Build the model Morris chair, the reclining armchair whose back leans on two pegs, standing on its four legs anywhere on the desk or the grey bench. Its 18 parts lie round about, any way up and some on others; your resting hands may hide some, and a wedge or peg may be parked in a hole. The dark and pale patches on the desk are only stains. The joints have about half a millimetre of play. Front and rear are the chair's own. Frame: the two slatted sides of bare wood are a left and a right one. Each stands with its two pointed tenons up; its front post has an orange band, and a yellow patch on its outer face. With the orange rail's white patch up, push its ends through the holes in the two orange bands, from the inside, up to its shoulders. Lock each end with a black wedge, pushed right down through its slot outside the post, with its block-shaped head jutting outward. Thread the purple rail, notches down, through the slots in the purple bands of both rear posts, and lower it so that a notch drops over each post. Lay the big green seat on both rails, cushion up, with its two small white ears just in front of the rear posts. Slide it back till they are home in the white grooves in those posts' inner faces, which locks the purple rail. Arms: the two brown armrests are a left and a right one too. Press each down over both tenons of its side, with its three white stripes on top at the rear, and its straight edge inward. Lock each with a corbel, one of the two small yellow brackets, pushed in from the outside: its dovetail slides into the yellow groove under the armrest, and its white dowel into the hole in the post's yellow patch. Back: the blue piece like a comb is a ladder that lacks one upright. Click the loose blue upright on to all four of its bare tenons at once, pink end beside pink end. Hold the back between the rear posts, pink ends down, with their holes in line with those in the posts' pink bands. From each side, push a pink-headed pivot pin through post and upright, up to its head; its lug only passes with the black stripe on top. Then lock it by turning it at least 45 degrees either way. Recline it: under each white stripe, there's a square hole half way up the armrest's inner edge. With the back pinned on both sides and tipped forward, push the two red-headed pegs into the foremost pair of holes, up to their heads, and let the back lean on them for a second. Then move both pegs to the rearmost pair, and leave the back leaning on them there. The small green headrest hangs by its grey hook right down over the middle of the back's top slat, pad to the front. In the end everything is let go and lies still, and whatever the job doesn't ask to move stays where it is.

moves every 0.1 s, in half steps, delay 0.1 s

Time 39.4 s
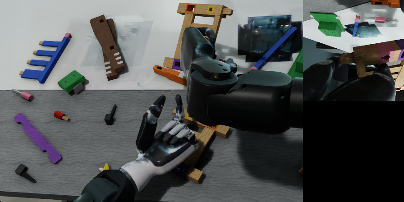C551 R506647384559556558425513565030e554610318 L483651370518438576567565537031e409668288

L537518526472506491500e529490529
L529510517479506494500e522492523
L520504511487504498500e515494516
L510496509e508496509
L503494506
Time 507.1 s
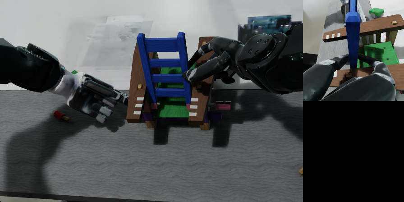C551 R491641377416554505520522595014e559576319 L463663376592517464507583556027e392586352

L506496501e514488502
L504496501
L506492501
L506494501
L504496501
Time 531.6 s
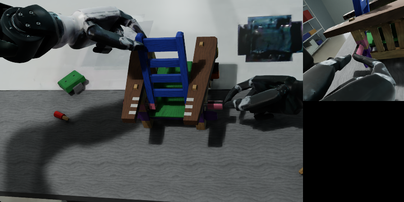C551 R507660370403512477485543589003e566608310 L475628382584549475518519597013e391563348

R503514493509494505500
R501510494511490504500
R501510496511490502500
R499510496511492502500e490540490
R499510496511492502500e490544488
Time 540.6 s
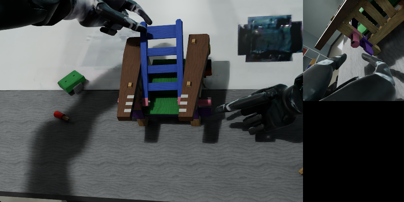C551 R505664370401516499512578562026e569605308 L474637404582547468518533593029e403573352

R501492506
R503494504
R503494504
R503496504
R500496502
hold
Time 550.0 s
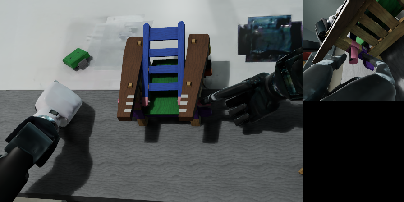C551 R498663374401515494509582556027e559597319 L415680387459587529554497584012e383659305

R496500501e491490508
Re491490508
R496500499
R494498501
hold
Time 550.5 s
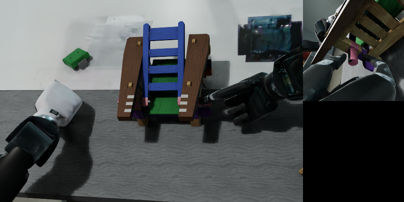C551 R497663375401516494510582556027e558595320 L415680388459586529554497584012e383659305

hold
hold
hold
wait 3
R502502498498500502481
R502502498498500502481
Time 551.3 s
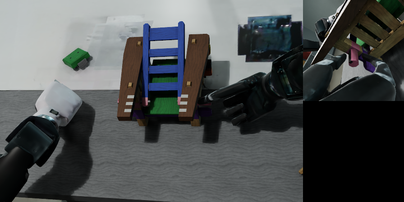C551 R497662374401515493509582556025e558595320 L415680388459587529554497584012e383659305

R504504499500500500493
Re495492505
Re495492505
R502504500
R502504500
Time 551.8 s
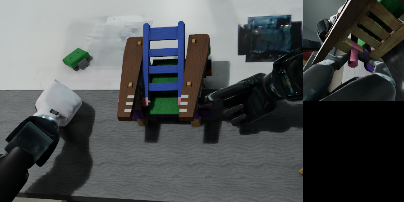C551 R497662374401514493508582556015e557595320 L415680388459587529554497584012e383659305

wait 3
R500502500506500499500 L505480495502506502493
R500502498510500498500 L511460492505512505493
R500500500518502497500 L514456489512520510493
R502500500522502498500 L518466487516526511493
R504500497526502498500e512500490 L519476481516530513493e451480500
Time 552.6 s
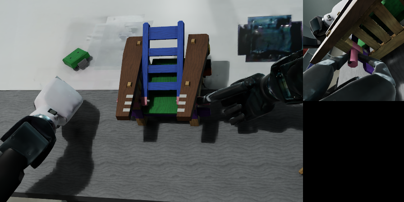C551 R496662375401516494509577564015e558595320 L418674386460584537563495578012e380657306

R503502495530502495500e514504489 L516480477515530516493e448474503
R504500497532500495500 L515478479515530518493
R503502495532500497500 L517474481517530517493
R505504495534502496500 L519476481515532516493
R503504495532502497500 L519478479515532516493e453464512
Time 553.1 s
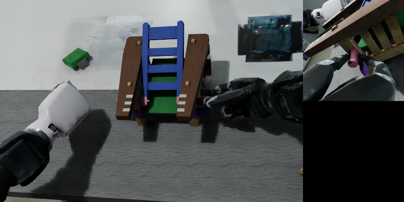C551 R496662375402522500512555583015e561597317 L425668382464573558582495557012e370652306

R501502496532502497500e523544470 L517476481517530515493e454458518
R499502496532500497500e523554466 L518470485519532515493
R505506495531504501500 L520466486519530515493
R505508495532504499500 L520470484517530515493
R506506497532504499500 L521472482517532515493e470454525
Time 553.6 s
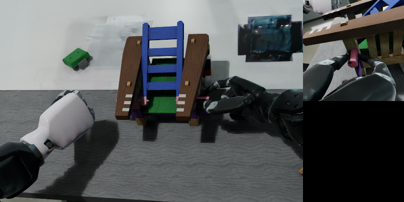C551 R496661375404526507513525596015e565606311 L431663376474560575594500533012e361644309

R506504497532502497500e510554466 L520470484517530515493e469448530
R504504497532502497500e510560462 L520468486519530517493
R506504499531504501500 L522466486519532515493
R504504497531504501500 L522472484517532515493
R502504498532502499500 L520472484519530515493e481448530
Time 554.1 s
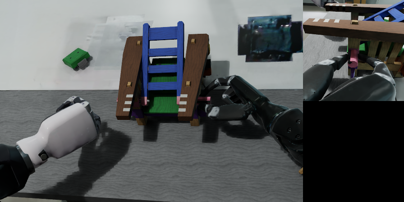C551 R496661374405527514513494599015e566617305 L437657372490548587599509506012e355635314

R502504498531502501500e493580448 L522472484517530515493e483444533
R504504497529504501500 L522468486519532515493
R504506497523504502500 L522464488518532513493
R501506496519504503500e470582444 L522470484517532515493
R502504498511504504521 L522470484519530515493e495446531
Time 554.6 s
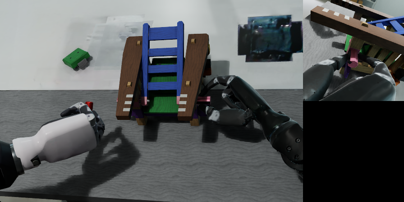C551 R496661374406527521511467594015e563632296 L443651367510536593596522481012e352625320

R502504498501504508521 L522470486518530513493e498442535
R519498491499502504510 L524466486518532513493
R538486485e516508465 L524464488520532513493
R553482477495502509500e524510449 L524466486519532515493
R566482472493508515500 L524470486519530515493e509446531
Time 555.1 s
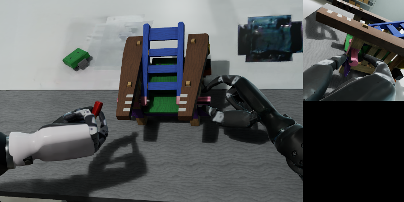C551 R499659373405522522514465593026e562639288 L450645362532526591584536460012e352613326

R562484461487510520500 L524468488520530513493e512442533
R559478453486510525500 L526466487518532513493
R534476452484510527500e513520423 L524466488518532513493
R515476455482512527500e499532421 L525466490520530513493
R491474457483512533500 L526468487518530513493
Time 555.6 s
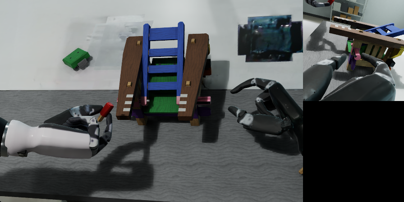C551 R512652365405506530528479594026e568640275 L456639356554520582566551445012e354602332

R471472458484510535500 L528468487518532513493e525444528
R463470460483510533500 L528468487520532513493e527440530
R463466462485510533500e470538452 L528466485520532513493
R463468462486510535500e461542452 L526468485518530511493
R463468460484512537500 L526470487518528511493
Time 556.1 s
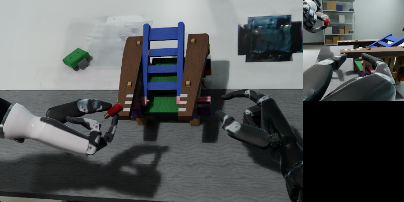C551 R506645357409485540540502592027e564647263 L461634352571518568543566438012e359591338

R461468460484512535500 L523476490516524509493
R463464464486510535500 L519478493514520508493
R455462465486510535500 L515484493509516505493e522462512
R448462466486510535500 L513486494509512505493e522464510
R434464473489508532500 L508490499507508503493
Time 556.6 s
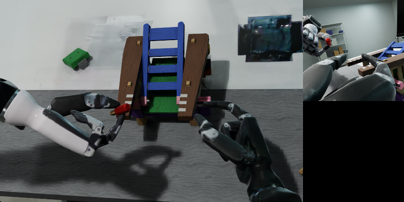C551 R497637349422468554547526584027e553655257 L465630349581518556527573438012e364584341

R426470480491506528500 L506492499
R428476484492504524500
R439476488495502519500e436524519
R450482492496502515500e451516521 Le507486503
R459482497498502511500 Le507484503
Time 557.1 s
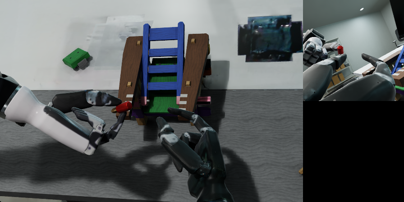C551 R483634346432460561545543578027e537664257 L466629349582517554525574438012e365582342

R469480499499502508500
R479484497
R484490499501500504500
R486492498501502504500
R484492499501502504500
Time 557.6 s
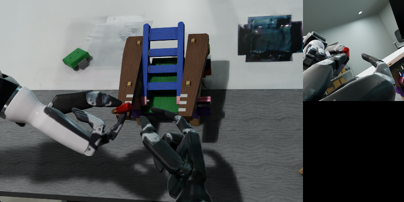C551 R477631345435457563544546577027e529666259 L466629348582517554525575438012e366580342

R484492499499500504500
R484494499499500504500
R483494497499502504500
R489494498 Le504490501
R496496499 Le504490501
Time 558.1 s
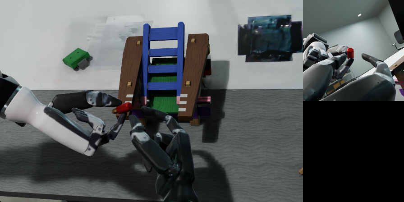C551 R473630345437456564544548576027e524667260 L466629348582517554525575439012e366580342

hold
hold
hold
R495492507500498498500
R488486514498498498500
R486482515498498500500
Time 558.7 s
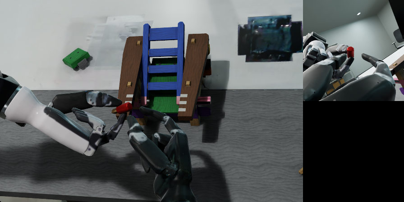C551 R472630345437458565544548575027e523667261 L466629348582517554525575439012e367579342

R486482513500498500500
R489486508
R491488508
R491492510
R493494507500498500470
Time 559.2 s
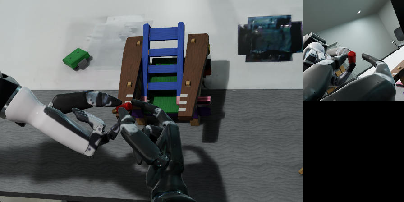C551 R470627348436458564544548576027e521666266 L466629348582517554525575439012e367579342

R496496503500498500470
R502498502500500500491
R502498502500500500491
R502500502500500500491
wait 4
L500500500500500500524
L500502500500500500524
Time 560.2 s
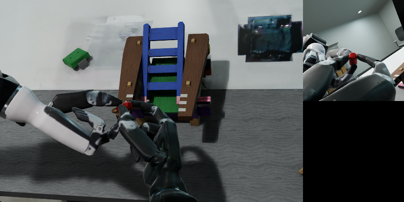C551 R469627348435458564543548576013e520666267 L466629349582517554525575439013e367579342

L500502500500500500514
hold
hold
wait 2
L476498490498498500500
L450494480494494499500
